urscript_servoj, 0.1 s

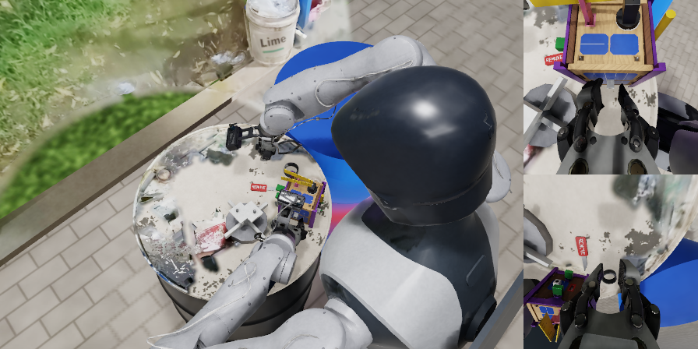R joints 35 -74 -56 -84 36 3 43, 495 -141 80, 16 8 -98, 66 -75 5, 27. L joints 29 -49 6 -121 38 18 -25, 293 -57 51, 32 -73 -61, -92 -40 0, 25. Camera -13 398 1192, 36 -37 -86, -72 -70 0
servoj([0.6191, -1.2914, -0.9743, -1.4625, 0.6331, 0.0475, 0.7464]) # right
rq_move(199) # right
servoj([0.4992, -0.8574, 0.1114, -2.1070, 0.6554, 0.3171, -0.4305]) # left
rq_move(202) # left

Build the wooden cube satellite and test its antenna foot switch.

servoj([0.7482, -1.1270, -1.0871, -1.7282, 0.3483, 0.0094, 0.4679]) # right
rq_move(195) # right
rq_move(201) # left
